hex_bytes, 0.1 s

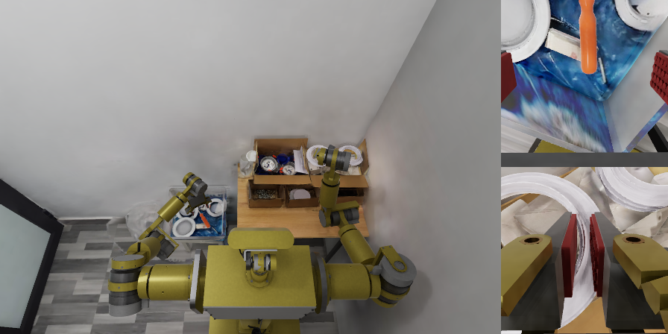R 374 1033 766, 34 76 56, 85 0 -52, 8. L -282 1433 678, 0 100 0, 86 0 51, 83. Camera 1258, 0 83 56, 100 0 0

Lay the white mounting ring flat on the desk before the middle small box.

7897747928877DD71AFBC80080080080080080000E
